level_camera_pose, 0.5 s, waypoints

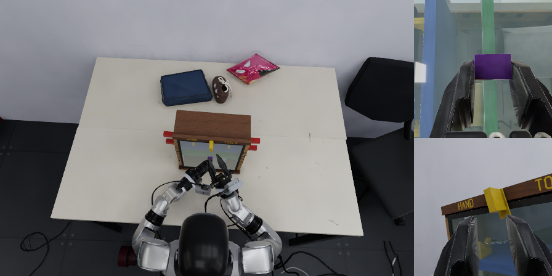R 37 833 306, -36 -57 74, 85 12 51, 27. L 26 961 339, 73 1 68, 0 100 0, 27. Camera 1096, 2 91 42, 100 -2 0
R509708326464443574585512551027 L506740335573501568500600500027

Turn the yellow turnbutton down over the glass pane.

R525714322455442569578512561028 L496740328573501568500600499044
